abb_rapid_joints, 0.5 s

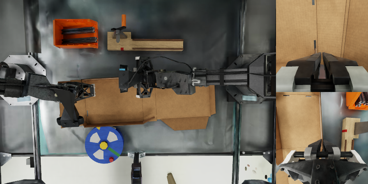R joints 0 19 19 -9 27 6, 11 9 46, 7 43 -90, 100 1 9, 2. L joints -11 -8 48 2 51 75, -42 229 53, 1 2 -100, -5 100 2, 0. Camera -22 5 864, -3 -1 -100, 0 -100 1
T_ROB_R: MoveAbsJ [0.3,18.6,19.0,-9.4,26.9,6.1], vmax, fine, tool0;
T_ROB_R: g_MoveTo 2.5;
T_ROB_L: MoveAbsJ [-10.8,-7.8,48.3,1.7,50.7,74.7], vmax, fine, tool0;
T_ROB_L: g_MoveTo 0.0;

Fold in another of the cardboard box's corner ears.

T_ROB_R: MoveAbsJ [0.5,19.1,19.2,-9.4,27.1,5.5], vmax, fine, tool0;
T_ROB_R: g_MoveTo 0.0;
T_ROB_L: MoveAbsJ [-25.7,-29.2,54.0,7.5,56.3,56.6], vmax, fine, tool0;
